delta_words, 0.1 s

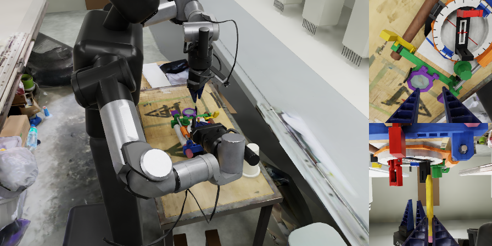R 49 709 903, -27 35 90, -96 0 -29, 7. L 49 699 1050, 1 100 1, -54 1 -84, 30. Camera 905, 0 62 79, 100 0 0

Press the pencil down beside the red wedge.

R up 6 away 35 tipaway 1 ccw 1 tipright 1 close 7 L open 1
